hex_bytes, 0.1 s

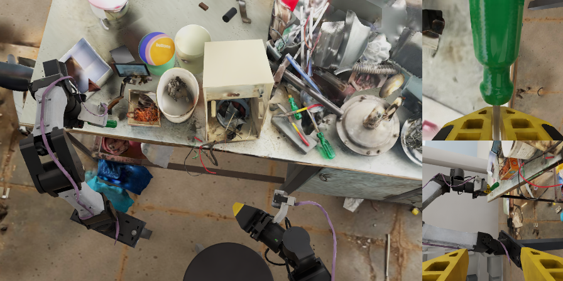R 73 1046 111, -71 29 64, 37 93 -1, 44. L -391 1212 392, 1 100 -2, -12 -2 -99, 5. Camera 1267, 0 97 26, 100 0 0

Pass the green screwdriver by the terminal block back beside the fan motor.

80080080080080080089786B86A76A89583069FFFF
